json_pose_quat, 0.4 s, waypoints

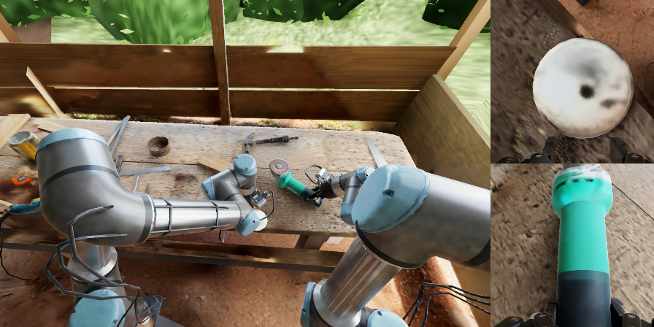R 506 -267 28, 28 41 -87, 82 -57 0, 52. L 428 11 13, 0 0 -100, -72 69 0, 56. Camera -47 -17 890, 64 4 -77, 6 -100 0
{"right": {"position": [0.506, -0.267, 0.028], "rotation": [0.120, -0.856, -0.448, -0.229], "gripper": 0.052}, "left": {"position": [0.428, 0.011, 0.013], "rotation": [0.002, 0.391, -0.920, 0.001], "gripper": 0.056}}

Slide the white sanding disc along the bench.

{"right": {"gripper": 0.012}, "left": {"position": [0.423, 0.006, 0.009]}}
